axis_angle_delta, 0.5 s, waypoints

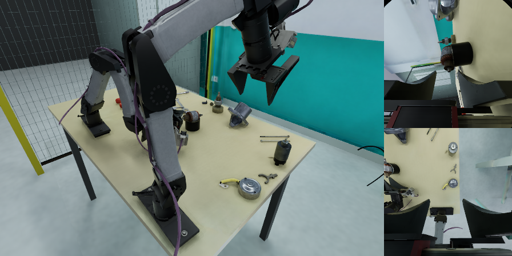R 274 -355 318, 48 -1 -88, 1 -100 2, 87. L 296 13 75, 99 -4 -11, -11 11 -99, 57. Camera -177 -644 529, 53 66 -53, 78 -63 0

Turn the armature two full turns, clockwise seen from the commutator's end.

right position: 0.0 0.0 0.0; rotation: -0.44 -0.54 -0.72 0.1; gripper: 8.7
left position: -1.0 0.4 -0.1; rotation: -0.99 0.08 0.06 27.5; gripper: 5.7
